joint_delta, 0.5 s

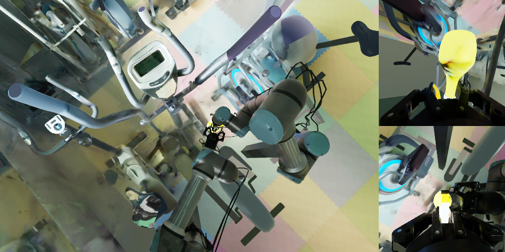R joints 99 -49 133 -174 -90 -18, 394 -185 841, 1 0 -100, -46 89 0, 31. L joints 18 9 82 -271 -81 -10, 380 -196 810, 47 -88 -1, 87 46 -17, 67. Camera 342 92 2190, 11 -10 -99, -68 -74 0

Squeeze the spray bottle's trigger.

R501501501505500501469 L510494505500495497472
